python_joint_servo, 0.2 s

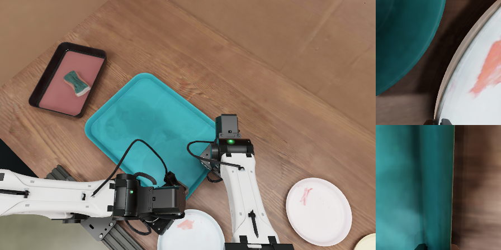R joints 39 129 96 -53 -7 40, 334 46 17, -2 14 -99, 0 -99 -14, 11. L joints -49 75 29 -28 13 -53, 125 48 34, 0 -37 -93, 4 -93 37, 4. Camera 167 7 761, 27 23 -93, 65 -76 0
right.servo_j([0.684, 2.258, 1.673, -0.918, -0.124, 0.696])
right.gripper.move(0.011)
left.servo_j([-0.850, 1.304, 0.510, -0.489, 0.232, -0.925])
left.gripper.move(0.004)

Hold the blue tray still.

right.gripper.move(0.000)
left.servo_j([-0.850, 1.304, 0.509, -0.485, 0.232, -0.925])
left.gripper.move(0.000)
